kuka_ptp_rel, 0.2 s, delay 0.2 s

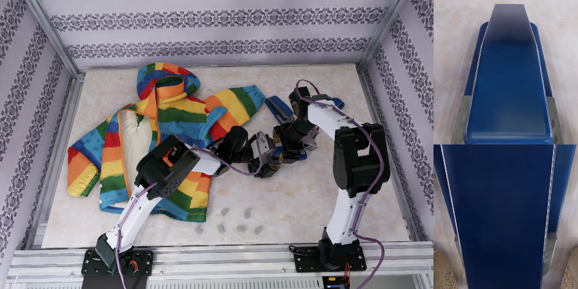R joints 8 111 78 -57 -21 90, 340 -195 44, -6 35 -94, -99 -14 1, 66. L joints -45 137 77 34 32 14, 335 -177 11, 14 -91 -38, -99 -16 1, 86. Camera -150 8 953, 49 1 -87, -2 -100 -1

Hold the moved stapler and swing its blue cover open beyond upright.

R: PTP_REL {A1 0.01, A2 -0.09, A3 0.00, A4 -0.02, A5 -0.08, A6 0.05}
R: GRIP(63.1)
L: PTP_REL {A1 0.02, A2 0.00, A3 0.12, A4 0.58, A5 0.20, A6 0.02}
L: GRIP(81.4)
